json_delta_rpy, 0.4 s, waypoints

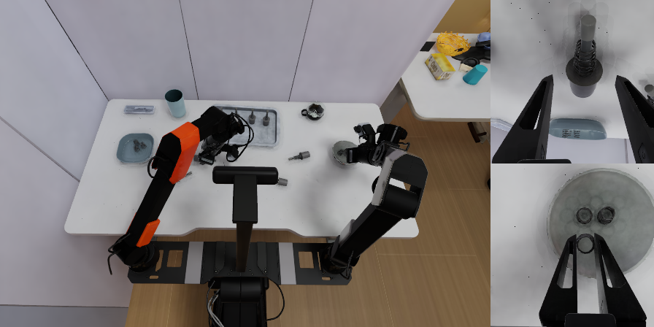R 346 -399 73, 60 18 -78, 21 -98 -6, 14. L 339 137 33, 13 38 -91, -99 15 -8, 49. Camera -163 -8 873, 49 -1 -87, 1 -100 2

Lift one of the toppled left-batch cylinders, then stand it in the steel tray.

{"right": {"position": {"x": 7.3, "y": 4.1, "z": -34.5}, "rotation": {"roll": 0.5, "pitch": 0.8, "yaw": -0.3}, "grip": 0.28}, "left": {"position": {"x": 3.4, "y": 15.9, "z": -17.6}, "rotation": {"roll": 2.5, "pitch": 3.9, "yaw": 0.6}, "grip": 0.15}}
